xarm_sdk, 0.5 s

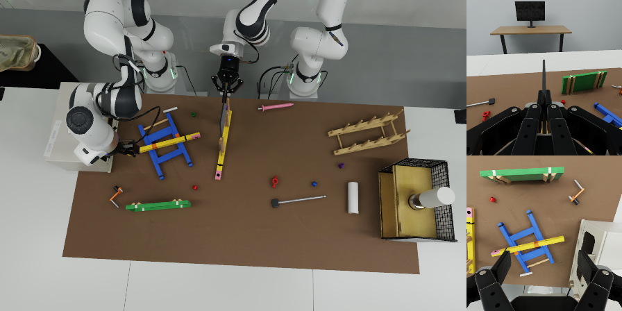R 585 -369 367, 1 -1 -100, 8 -100 1, 87. L 338 -14 336, 96 -12 -26, -12 -99 0, 6. Camera 875 42 1449, -27 -1 -96, -4 100 0
right.set_servo_cartesian([584.8, -369.3, 367.2, 179.2, -0.3, 4.3])
right.set_gripper_position(847)
left.set_servo_cartesian([338.5, -13.8, 335.6, -179.6, -75.0, -7.4])
left.set_gripper_position(56)

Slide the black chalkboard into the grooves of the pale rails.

right.set_gripper_position(848)
left.set_servo_cartesian([338.0, -13.1, 327.3, -179.4, -75.0, -7.4])
left.set_gripper_position(3)
